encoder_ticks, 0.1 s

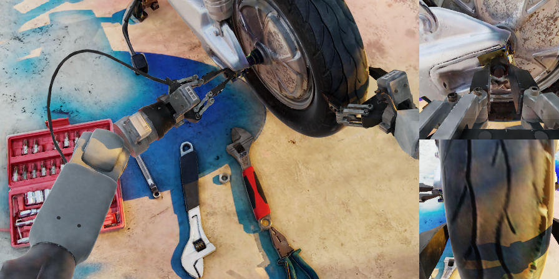R joints -78 46 33 100 36 -16 -18, 532 -324 321, 84 34 -42, 37 -93 0, 95. L joints 25 -85 16 -31 -13 -38 33, 629 -130 244, 44 -89 -7, -86 -40 -31, 18. Camera 103 12 1191, 38 -8 -92, -20 -98 0
1158,2573,2423,3185,2461,1864,1840,95,2338,1084,2234,1691,1901,1618,2422,18

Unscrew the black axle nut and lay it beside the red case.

1158,2573,2423,3185,2461,1864,1840,81,2345,1081,2213,1685,1847,1663,2468,0
